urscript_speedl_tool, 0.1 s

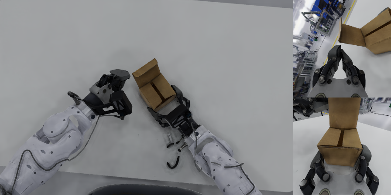R 38 1170 192, -63 7 77, 77 1 63, 91. L -63 1083 250, 67 20 71, 36 75 -55, 0. Camera 1211, 0 99 16, 100 0 0

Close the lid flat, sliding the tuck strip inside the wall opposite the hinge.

speedl(in_tool([0.000, 0.000, 0.000, 0.00, 0.00, 0.00]), a=5) # right
rq_move(131) # right
speedl(in_tool([0.073, 0.050, 0.117, -0.47, -0.40, -1.12]), a=5) # left
rq_move(255) # left
